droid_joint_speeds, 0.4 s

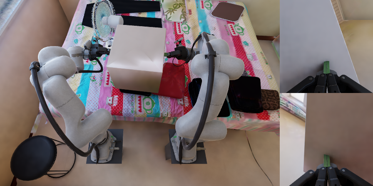R joints -4 32 -11 -109 81 52 -77, 499 -141 347, -29 90 31, 39 41 -82, 0. L joints 43 43 -28 -100 -67 64 72, 540 217 339, -22 -90 37, -38 43 82, 0. Camera -195 35 1133, 45 -1 -89, 0 -100 1

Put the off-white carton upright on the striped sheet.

[0.03, 0.01, 0.04, 0.01, 0.04, 0.05, 0.01, 1.00, 0.07, -0.05, 0.04, -0.05, 0.00, -0.03, 0.02, 1.00]
